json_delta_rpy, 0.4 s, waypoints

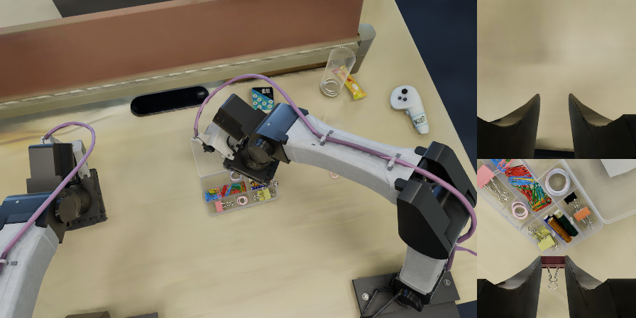R 276 -46 87, 13 19 -97, 85 -52 2, 24. L 241 303 109, 39 4 -92, 11 -99 0, 30. Camera 3 43 868, 38 -6 -92, -16 -99 0

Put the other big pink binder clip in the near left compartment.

{"right": {"position": {"x": -22.0, "y": 64.8, "z": -19.7}, "rotation": {"roll": -0.9, "pitch": 2.2, "yaw": 21.5}, "grip": 0.15}, "left": {"position": {"x": 0.1, "y": 0.4, "z": 0.5}, "rotation": {"roll": 0.1, "pitch": 0.4, "yaw": -0.2}}}
